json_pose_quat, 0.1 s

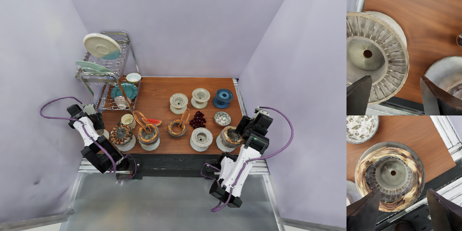R 139 -385 248, 61 -35 -71, -50 -87 0, 57. L 199 473 138, 43 16 -89, 33 -94 -1, 57. Camera -182 5 961, 50 0 -86, 1 -100 1
{"right": {"position": [0.139, -0.385, 0.248], "rotation": [0.097, 0.894, -0.238, 0.366], "gripper": 0.057}, "left": {"position": [0.199, 0.473, 0.138], "rotation": [0.043, -0.958, -0.161, -0.232], "gripper": 0.057}}

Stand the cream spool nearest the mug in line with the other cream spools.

{"left": {"position": [0.199, 0.473, 0.129], "rotation": [0.037, -0.958, -0.161, -0.235], "gripper": 0.058}}
